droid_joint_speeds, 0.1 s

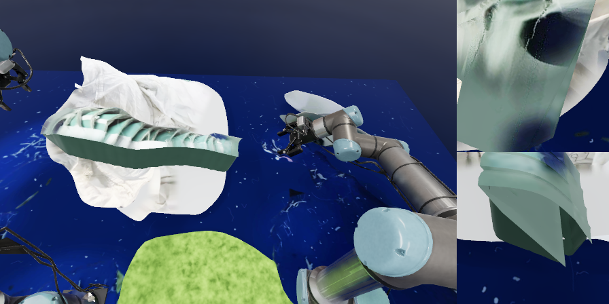R joints 77 -83 106 -114 -48 84, 572 -281 241, 16 66 -74, 99 -14 9, 87. L joints 94 -74 54 -74 -90 -70, 593 644 448, 5 0 -100, -96 28 -5, 87. Camera 3 1 996, 57 -7 -82, -4 -100 6

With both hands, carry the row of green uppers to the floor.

[0.07, 0.17, 0.09, -0.46, 0.11, 0.52, 0.00, 0.06, 0.23, -0.38, 0.21, -0.06, -0.18, 0.00]
